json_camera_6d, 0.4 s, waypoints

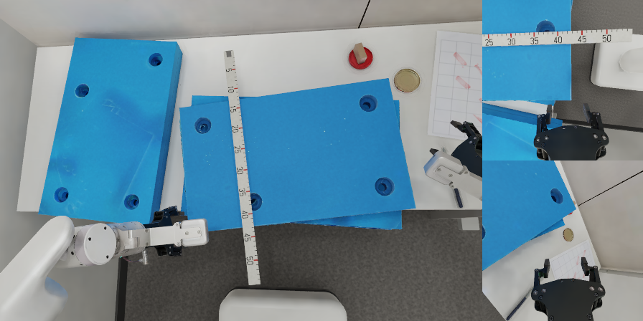R 425 -41 699, -14 -60 79, 30 -78 -54, 63. L -134 151 734, 41 9 91, 14 98 -16, 62. Camera 894, -11 -19 -98
{"right": {"position": [0.425, -0.041, 0.699], "rotation": [-0.944, -0.163, -0.286, 0.300, -0.784, -0.543], "gripper": 0.063}, "left": {"position": [-0.134, 0.151, 0.734], "rotation": [0.903, -0.193, -0.385, 0.141, 0.977, -0.160], "gripper": 0.062}}

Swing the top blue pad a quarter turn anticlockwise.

{"right": {"position": [0.398, -0.061, 0.694], "rotation": [-0.971, -0.050, -0.232, 0.179, -0.798, -0.575], "gripper": 0.062}, "left": {"position": [-0.144, 0.155, 0.734], "rotation": [0.920, -0.105, -0.378, 0.041, 0.984, -0.172], "gripper": 0.062}}
